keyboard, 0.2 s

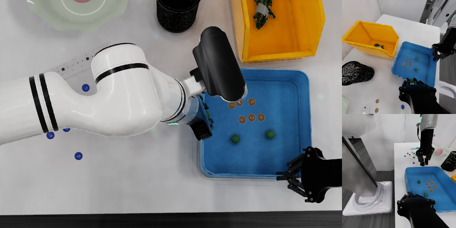R 218 799 71, -67 74 2, 2 -1 100, 3. L 81 765 170, 35 93 11, 32 -1 -95, 15. Camera 850, 3 98 22, 100 -3 0

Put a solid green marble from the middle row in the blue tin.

R> x3 L> d49 f12 s10 i1 e2 l4 x15
